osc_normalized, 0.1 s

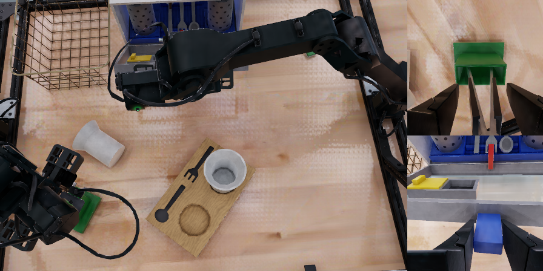R 51 13 152, 58 10 -81, 4 -99 -9, 24. L -188 264 110, 0 0 -100, -88 47 0, 44. Camera -312 -15 791, 33 -1 -94, -7 -100 -1

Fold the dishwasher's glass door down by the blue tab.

[-0.045, 0.001, -0.128, -0.045, 0.117, -0.026, 0.70, 0.003, 0.002, -0.001, 0.000, 0.001, -0.007, -0.10]
